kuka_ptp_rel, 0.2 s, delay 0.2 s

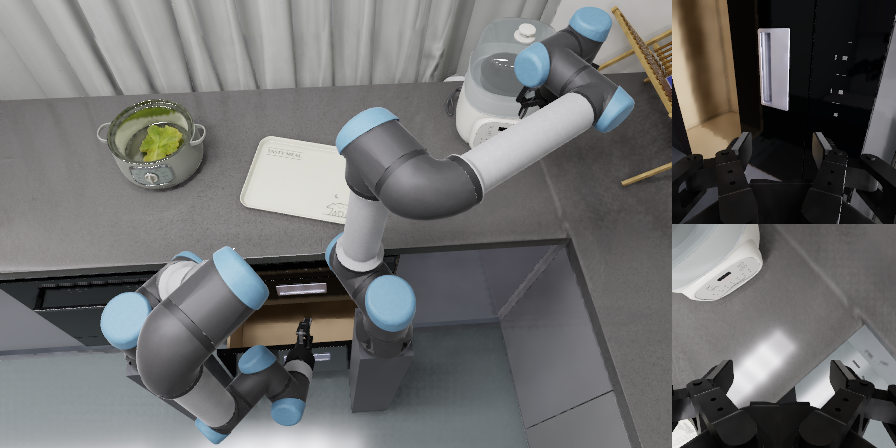R joints -241 -86 83 -87 -90 -16, 371 -695 1012, 0 -1 -100, -71 -71 0, 85. L joints -315 -53 138 -133 -45 122, 40 -96 569, 83 -18 -53, 54 1 84, 54. Camera -409 -144 1917, 51 -4 -86, -7 -100 0

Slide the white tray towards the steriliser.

L: PTP_REL {A1 5.86, A2 -10.71, A3 1.58, A4 -0.74, A5 0.80, A6 12.16}
L: GRIP(41.6)
